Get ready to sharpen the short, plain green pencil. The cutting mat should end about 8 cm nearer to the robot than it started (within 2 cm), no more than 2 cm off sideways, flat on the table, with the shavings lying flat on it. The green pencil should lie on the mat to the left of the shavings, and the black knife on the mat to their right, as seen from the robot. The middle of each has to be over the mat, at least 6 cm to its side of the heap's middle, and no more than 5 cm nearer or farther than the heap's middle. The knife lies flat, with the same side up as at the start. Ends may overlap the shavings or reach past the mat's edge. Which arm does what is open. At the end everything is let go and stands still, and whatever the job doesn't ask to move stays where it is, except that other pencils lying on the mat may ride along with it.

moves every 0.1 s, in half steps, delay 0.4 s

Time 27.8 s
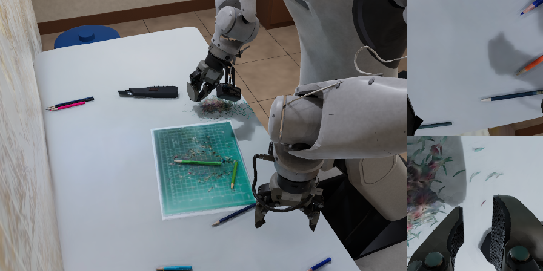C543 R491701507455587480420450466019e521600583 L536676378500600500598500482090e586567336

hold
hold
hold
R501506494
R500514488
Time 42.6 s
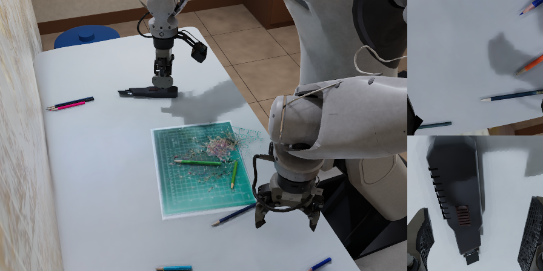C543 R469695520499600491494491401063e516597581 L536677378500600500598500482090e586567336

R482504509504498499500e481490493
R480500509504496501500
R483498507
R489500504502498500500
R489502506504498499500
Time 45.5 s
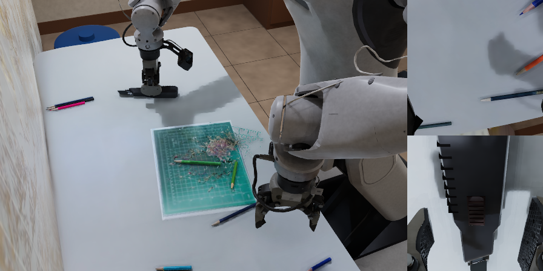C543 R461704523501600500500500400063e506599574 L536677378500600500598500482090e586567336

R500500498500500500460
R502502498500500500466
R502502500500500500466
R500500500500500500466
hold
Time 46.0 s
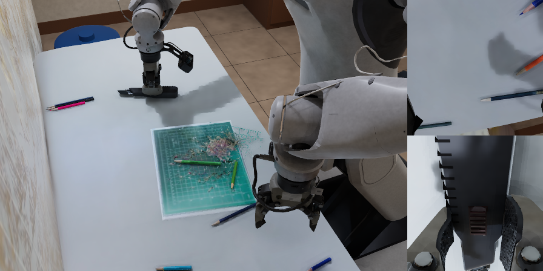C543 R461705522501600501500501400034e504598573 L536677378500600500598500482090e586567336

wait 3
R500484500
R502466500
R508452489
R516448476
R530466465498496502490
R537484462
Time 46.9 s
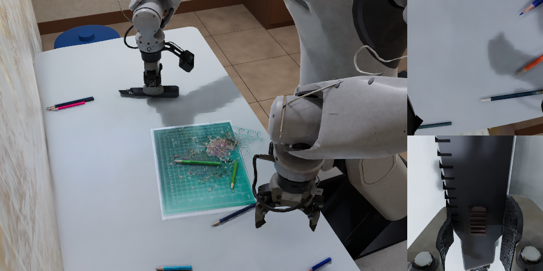C543 R462703523502600501500501400034e505598574 L536677378500600500598500482090e586567336

R541496460500496500490e489496494
R545498461500494498490e486496489
R542496458500492500490
R540496458
R546498457498496500490
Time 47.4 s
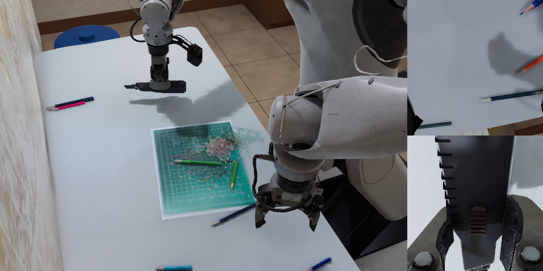C543 R470697515501600501501501400034e505595575 L536677378500600500598500482090e586567336

R539494462502494502490
R533492461502492502490
R535494461502492502490
R539496460500494502490
R543498461500492500490
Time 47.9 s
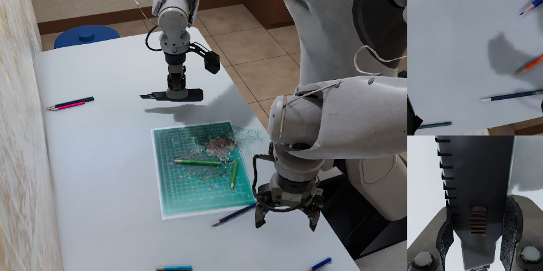C543 R482697505502600501504501400034e498591570 L536677378500600500598500482090e586567336

R543498461500492500490
R543498461500494500490
R545498461500494500490
R547500461500494500490e472504451
R547504461500492498490e473508447
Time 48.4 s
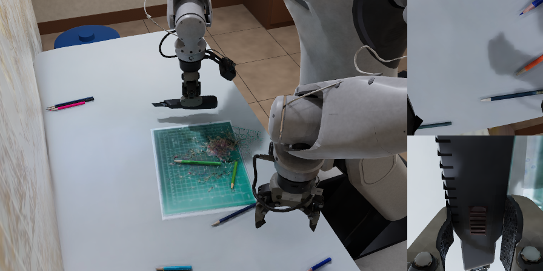C543 R491697497501600501508501400034e490588561 L536677378500600500598500482090e586567336

R545506461500492500490
R531522471
R525536482500494498490e481510448
R509536493e480496450
R498528502
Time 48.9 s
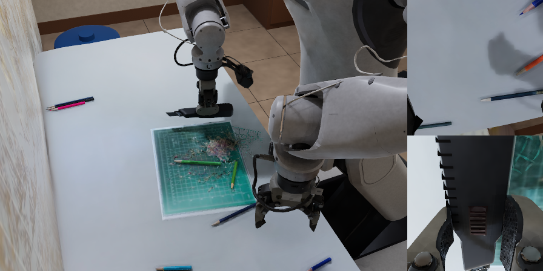C543 R502697486500600501513501401034e484589549 L536677378500600500598500482090e586567336

R494514501502500502520
R498504502500500500520e496494489
R502500500500500500518e495492491
hold
hold
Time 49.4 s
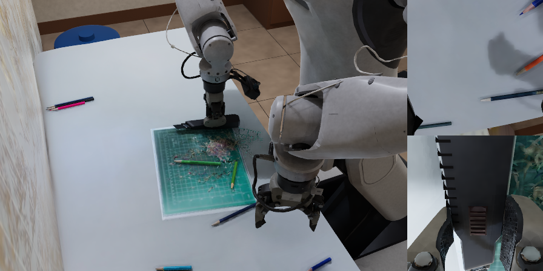C543 R505704484500600501515501401035e481592541 L536677378500600500598500482090e586567336

hold
hold
R498484502
R498468502
R495448505500500500536e497446506
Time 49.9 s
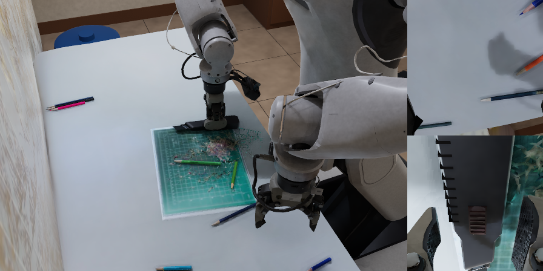C543 R506704484501600501515501401054e480590540 L536677378500600500598500482090e586567336

R492432509498500500536e498428512
R484424520500500502525
R481424527500500502507
R483436526
R484446522e518432525
R492470513e508448503
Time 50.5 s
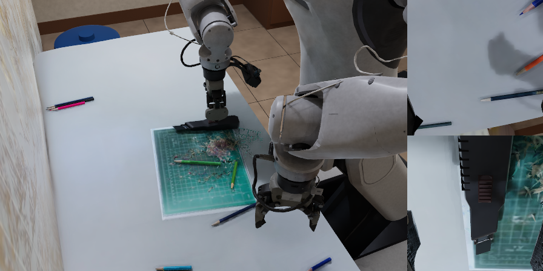C543 R505693486502600501516501401086e480581542 L536677378500600500598500482090e586567336

R491488505
hold
hold
hold
hold
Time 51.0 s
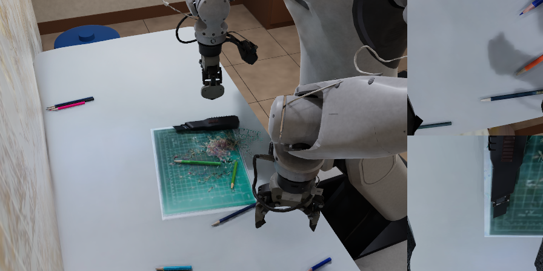C543 R503681491501600501515501401090e484568550 L536677378500600500598500482090e586567336

hold
hold
hold
hold
hold
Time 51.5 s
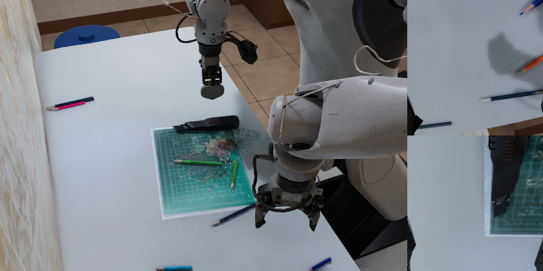C543 R503681491501600501516501401090e484568550 L536677378500600500598500482090e586567336

hold
hold
hold
hold
hold
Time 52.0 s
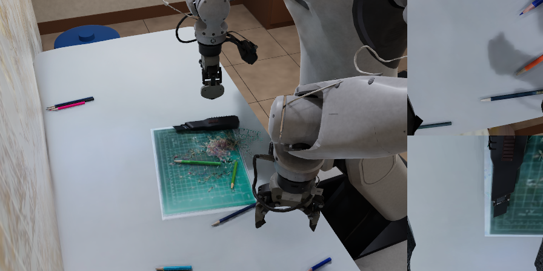C543 R503681491501600501515501401090e484568550 L536677378500600500598500482090e586567336

done
